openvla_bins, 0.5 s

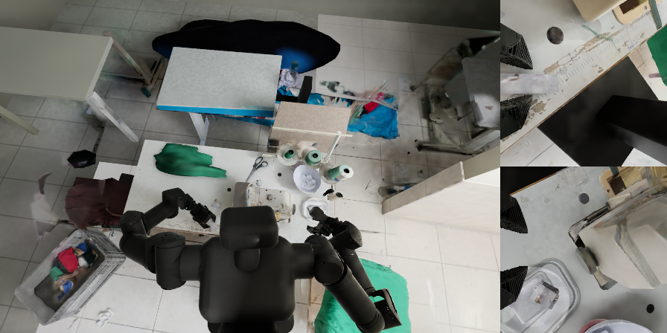R 321 297 1289, -26 12 96, 63 -73 26, 42. L -223 330 1413, 37 61 70, -68 69 -25, 34. Camera 1451, -1 -34 -94

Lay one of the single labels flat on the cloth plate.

128 128 128 128 128 128 116 129 127 127 128 129 128 32
